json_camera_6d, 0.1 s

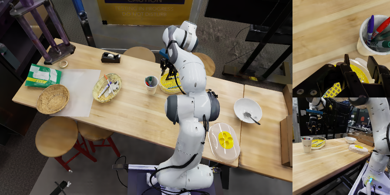R 118 -136 1241, -33 74 58, -74 -59 32, 36. Camera 1202, 0 -47 -88
{"arm": {"position": [0.118, -0.136, 1.241], "rotation": [-0.579, 0.327, -0.747, -0.744, -0.586, 0.320], "gripper": 0.036}}

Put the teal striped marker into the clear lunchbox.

{"arm": {"position": [0.083, -0.131, 1.226], "rotation": [-0.435, 0.448, -0.781, -0.869, -0.436, 0.234], "gripper": 0.036}}
